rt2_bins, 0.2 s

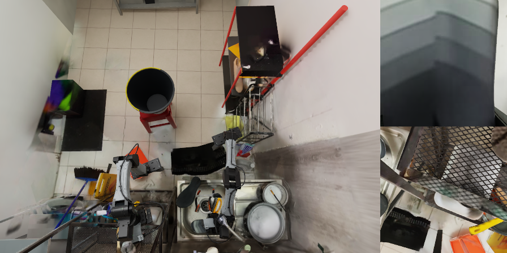R 280 -355 309, 47 1 -89, 0 -100 -1, 98. L 507 -37 -52, 14 -57 -81, -94 18 -28, 72. Camera 119 -26 1382, -20 8 -98, 37 93 0

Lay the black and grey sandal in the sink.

0 128 128 128 128 128 128 0 128 127 123 128 127 127 80
